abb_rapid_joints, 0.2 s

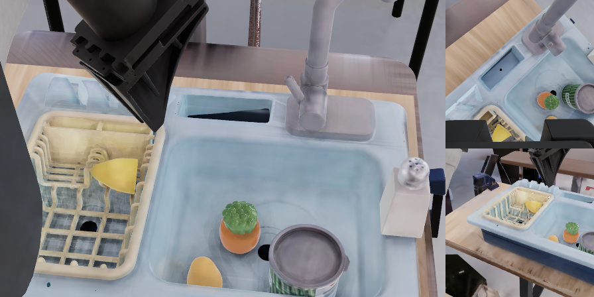R joints 1 124 124 -81 24 40, 420 -37 153, 17 -41 -90, -67 -71 20, 17. Camera -9 -156 603, 66 8 -75, 12 -99 0
MoveAbsJ [1.0,123.7,124.5,-80.6,24.3,39.6], vmax, fine, tool0;
g_MoveTo 16.9;

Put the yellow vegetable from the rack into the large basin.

MoveAbsJ [2.0,121.5,120.0,-76.8,26.1,47.7], vmax, fine, tool0;
g_MoveTo 45.4;
